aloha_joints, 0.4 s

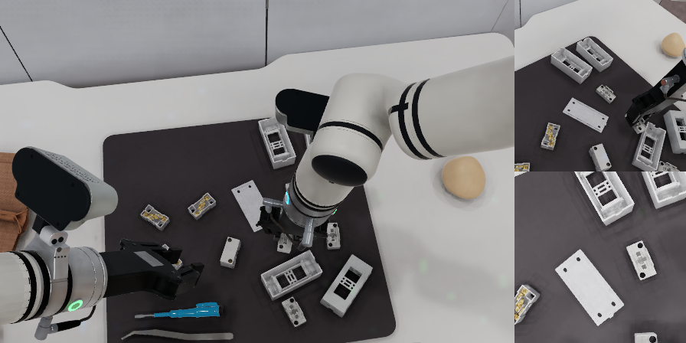R joints 94 98 -11 61 -64 33 80, 364 -42 57, 10 9 -99, -28 -95 -12, 20. L joints -50 -57 -14 -113 -48 12 131, 305 93 164, 27 -56 -78, -69 -68 25, 30. Camera 92 34 789, 45 -6 -89, -13 -99 0
[-0.879, -0.986, -0.243, -1.973, -0.844, 0.207, 2.279, 0.49, 1.646, 1.711, -0.191, 1.069, -1.123, 0.573, 1.395, 0.32]

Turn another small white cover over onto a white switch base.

[-0.672, -0.914, -0.167, -1.869, -0.754, -0.273, 2.378, 0.80, 1.375, 1.535, 0.045, 1.192, -1.035, 0.491, 1.058, 0.00]
